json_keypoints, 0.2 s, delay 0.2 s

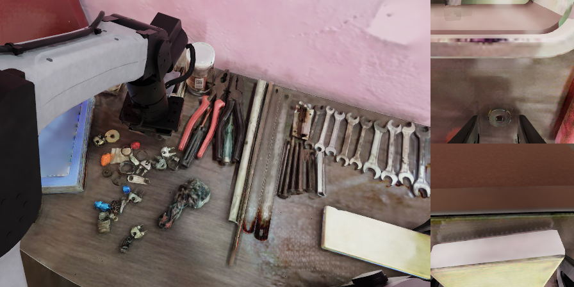R 63 -401 15, 12 34 -93, -92 39 2, 88. L 348 49 19, 0 1 -100, -26 -97 -1, 30. Camera 62 -8 561, 42 -9 -90, -11 -99 5
{"right": {"points": [48.5, -441.5, 127.0, 112.8, -422.0, 14.0, 13.6, -380.4, 15.9]}, "left": {"points": [347.7, 47.9, 138.6, 341.1, 24.5, 18.5, 354.0, 72.7, 18.7]}}

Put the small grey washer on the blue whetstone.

{"right": {"points": [49.7, -443.4, 126.7, 115.7, -426.2, 14.0, 15.6, -384.0, 14.3]}, "left": {"points": [349.6, 47.1, 131.4, 342.6, 24.3, 11.3, 355.3, 71.7, 11.5]}}
